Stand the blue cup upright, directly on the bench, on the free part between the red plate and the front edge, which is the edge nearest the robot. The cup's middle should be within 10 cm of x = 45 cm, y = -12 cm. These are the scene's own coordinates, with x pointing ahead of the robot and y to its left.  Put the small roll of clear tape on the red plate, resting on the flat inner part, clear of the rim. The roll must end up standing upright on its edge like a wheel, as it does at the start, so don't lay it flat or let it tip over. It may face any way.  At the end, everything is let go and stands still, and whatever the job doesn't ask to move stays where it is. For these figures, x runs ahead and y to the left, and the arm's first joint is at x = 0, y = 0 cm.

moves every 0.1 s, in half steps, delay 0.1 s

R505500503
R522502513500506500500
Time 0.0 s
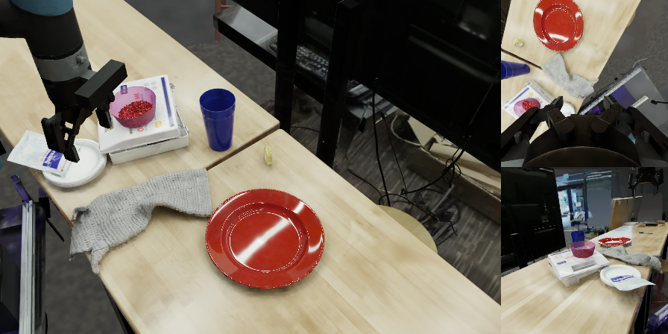C548 R428656402500600499458499409085

R546506530500510498500
R576514552501518498500
R605524580501524496500
R629536609503530495500
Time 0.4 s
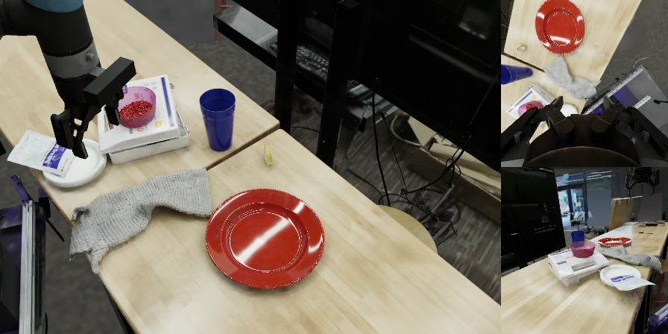C548 R434657406501600499453500412085

R642552641505536495500
R650568672505540495500
R646586700507542494500
R609572663505532495500
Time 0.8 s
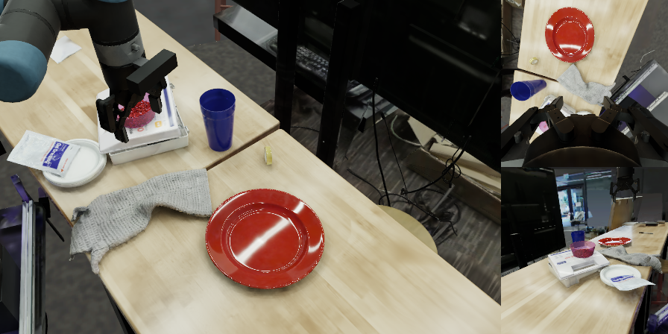C548 R452663422504600500440502420085

R596586679505532497500
R582596690507534496500
R572610709508534498500
R560618716508534498500
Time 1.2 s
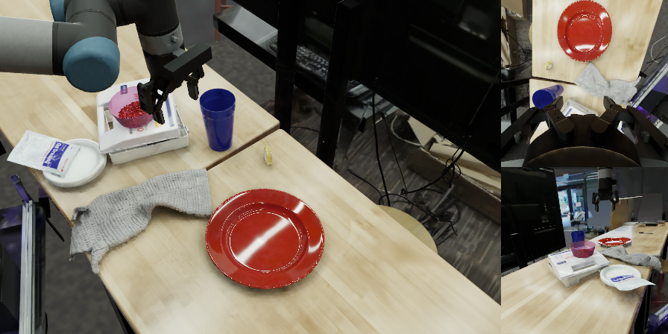C548 R464673444506600502430506429085

R543618706508532498500
R526606677506528499500
R513584635506520501500
R504556587504514501500
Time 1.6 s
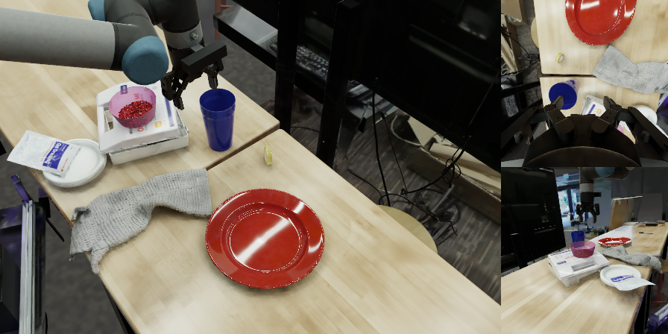C548 R469686468507600504421509439085

R502534551502508501500
R500520527
R499512513
R499508506
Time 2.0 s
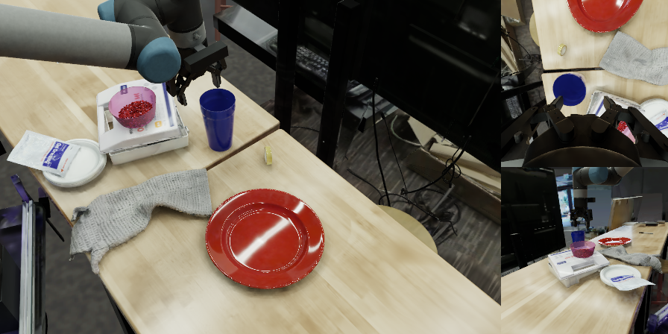C548 R470689474507600505419509442085

R499506504
R499504502
hold
hold
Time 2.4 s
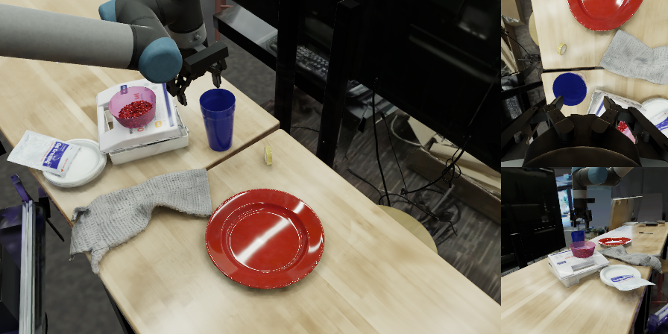C548 R470690474507600505419509442085

hold
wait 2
R503510495500500500460
R504518493500500500460
R506520492500500500460
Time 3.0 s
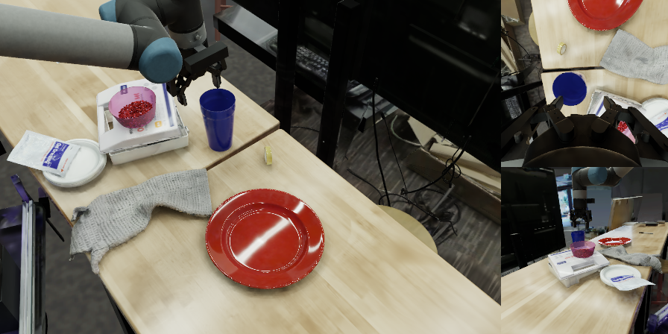C548 R470690474507600505419509442085

R504526493
R504528493500500500465
R503530493500500500479
R501530494500500500494
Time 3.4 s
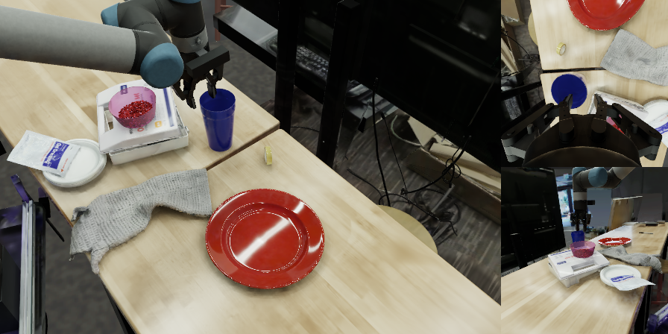C548 R470693474507600505419509442045

R501528494500500500495
R501526496
R501524496
R501524496
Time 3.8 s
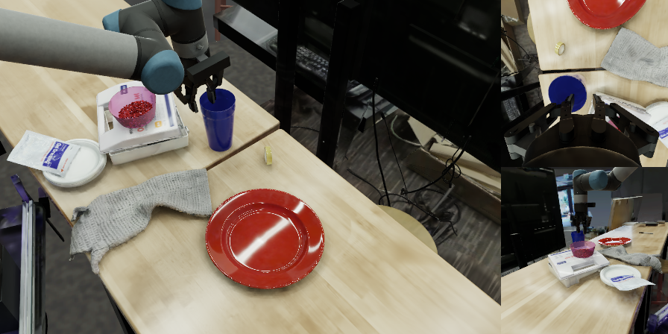C548 R471696473507600505419509442040

R501522496
R499520496
R499518496
R499516496
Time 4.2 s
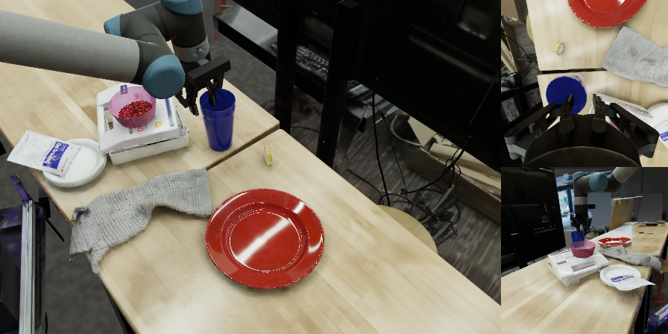C548 R471698473507600505419509442040

R499516496
R499514496
R499514496
R499512496
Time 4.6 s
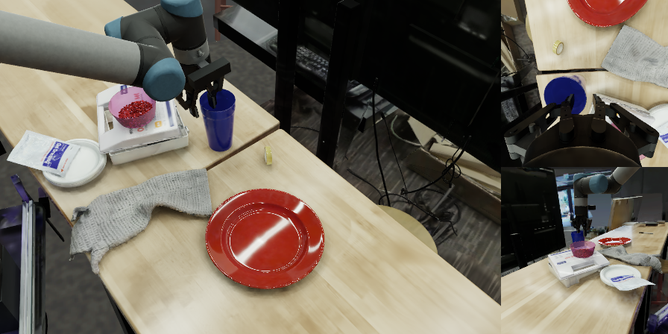C548 R471700473507600505419509442040

R499512496
R501512496
R501512496
R501512496
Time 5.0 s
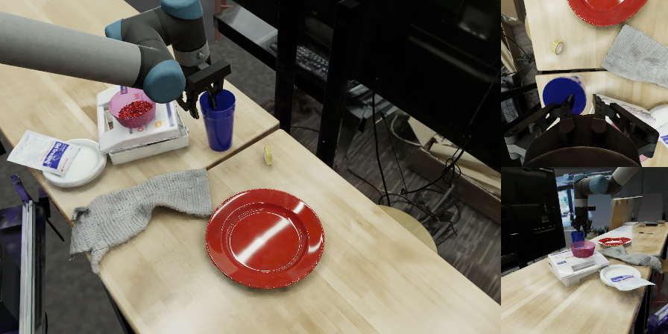C548 R471701473507600505419509442040

R499512496
R499512496
R499512496
R499510496
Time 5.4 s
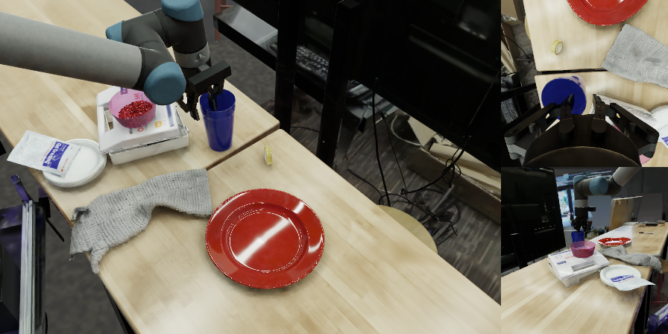C548 R471702473507600505419509442040

R499508496
R499506496
R499506496
R500504498
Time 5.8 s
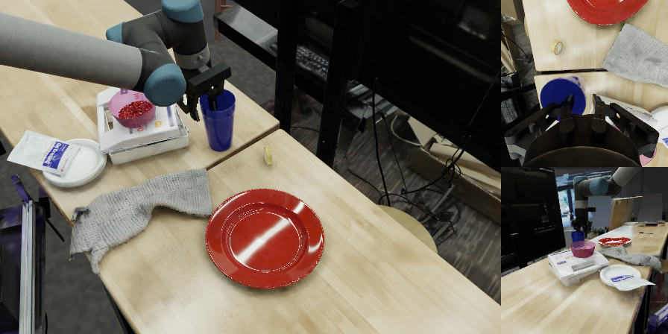C548 R471702473507600505419509442040

hold
hold
hold
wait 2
R500500500500500500460
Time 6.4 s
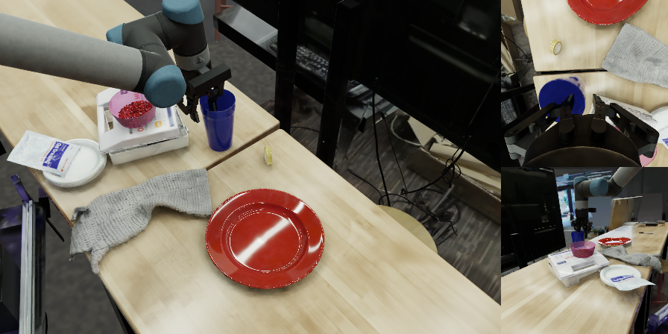C548 R471703473507600505419509442040

R500500500500500500460
R500500500500500500460
hold
R500500500500500500470
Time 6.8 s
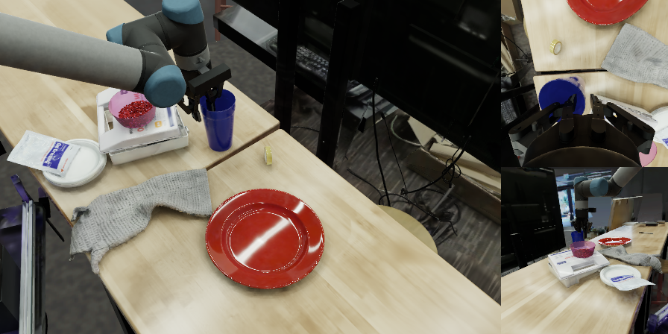C548 R471703473507600505419509442016

R500500500500500500484
R500500500500500500495
R500500500500500500495
R500500500500500500495
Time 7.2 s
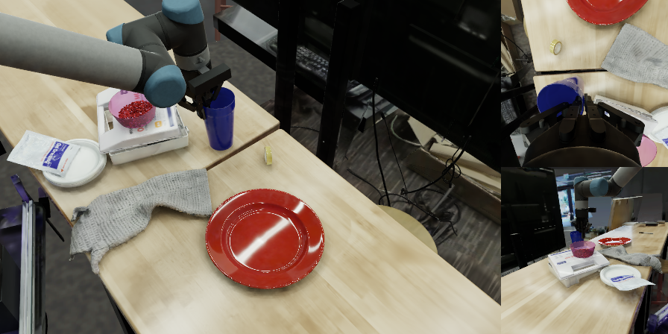C548 R471703473507600505419509442005

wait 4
R500470500
R500440500
R498400492
R498368484
R493358461
R489356437
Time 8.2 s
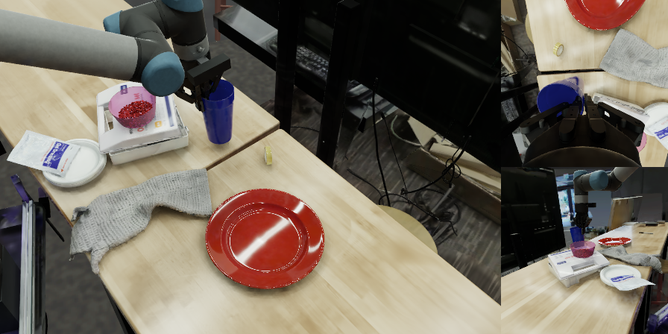C548 R470692471506600505419508442005

R489390445
R492422457
R496452474
R499470488
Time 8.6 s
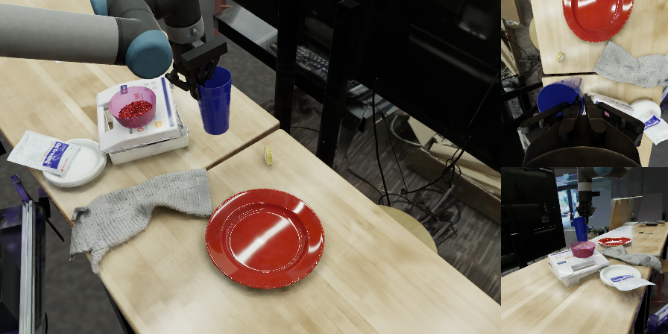C548 R469681465506600505419508442005

R501480494
R501486498
R502488500
R500492502
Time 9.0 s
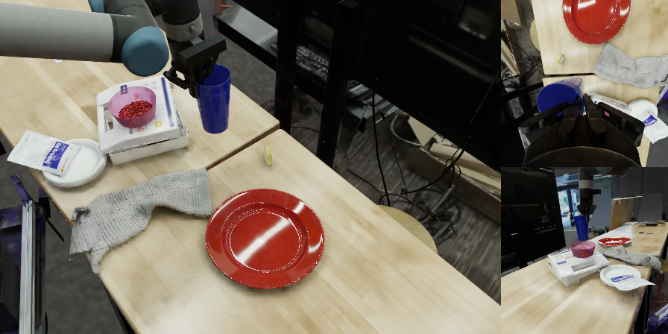C548 R469679464507600505419508442005

R500496502
hold
hold
hold
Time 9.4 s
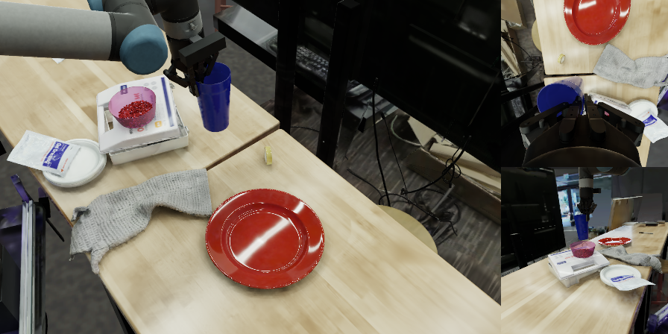C548 R469678464507600505419509442005

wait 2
R503504485
R512508440
R521514374
R524520299
R516528231499500502495
R508524272
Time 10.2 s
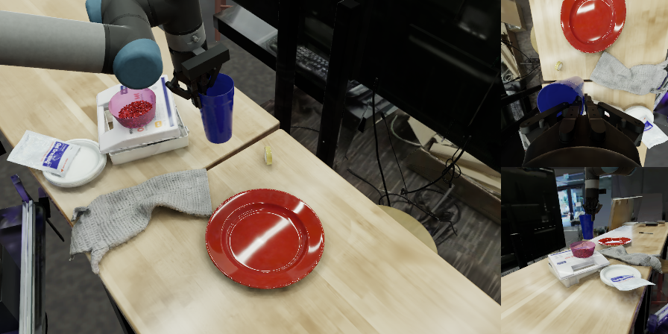C548 R472679448507600505419509442005

R488532240
R462540219
R461534273
R436542256
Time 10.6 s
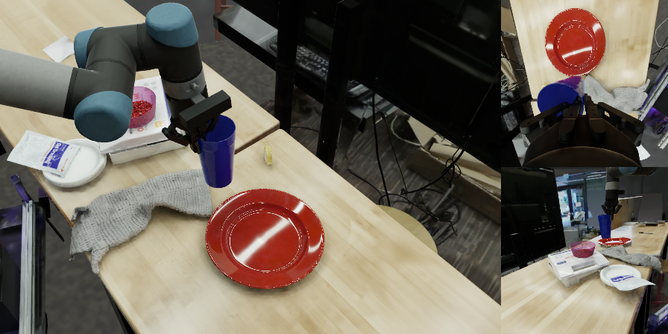C548 R471683416506600505419508442005

R414550257
R424542310
R411546314
R403548332
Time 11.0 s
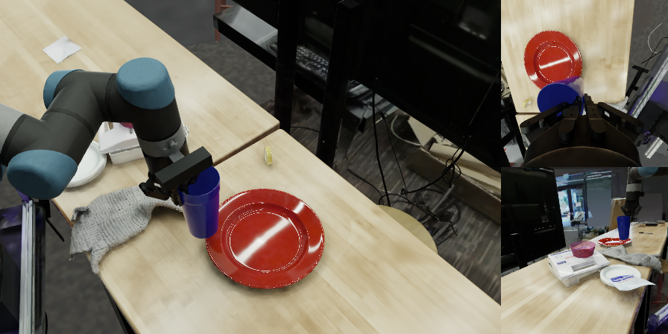C548 R462688390506600505419508442005

R403546352501500498495
R417540384
R441528424
R463518455
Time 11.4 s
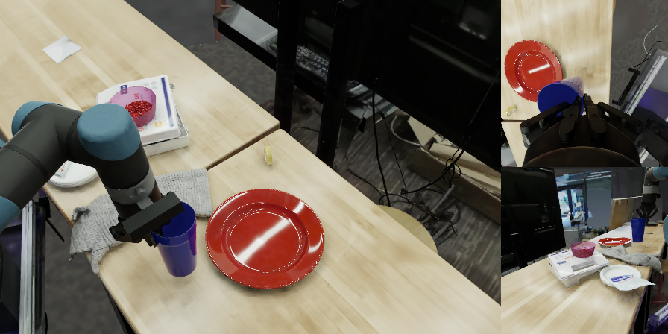C548 R452693373507600505419509442005

R480510478
R489506490
R493504496
R496504499
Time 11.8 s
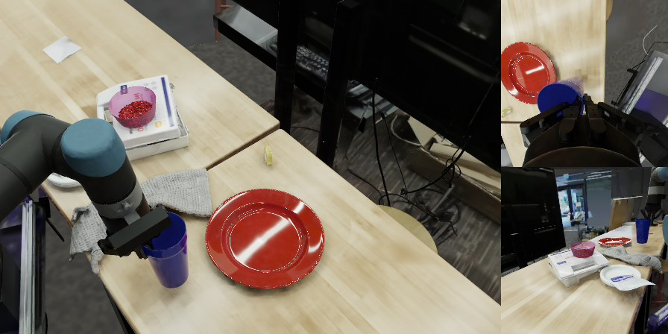C548 R450694370508600505419509442005

hold
hold
hold
hold
